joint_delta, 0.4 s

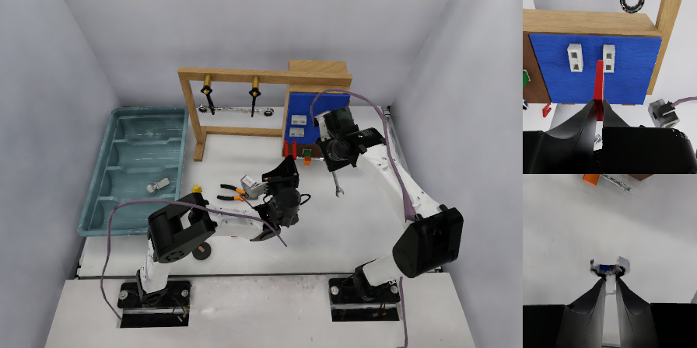R joints 19 85 78 -52 9 -6, 332 -223 198, 53 2 -85, 33 -93 19, 12. L joints -68 115 66 49 -74 -92, 331 -89 223, 99 11 0, 0 3 100, 8. Camera -167 10 942, 53 -2 -85, -2 -100 1

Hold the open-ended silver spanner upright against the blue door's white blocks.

R598477515694636664488 L500500500500500500492
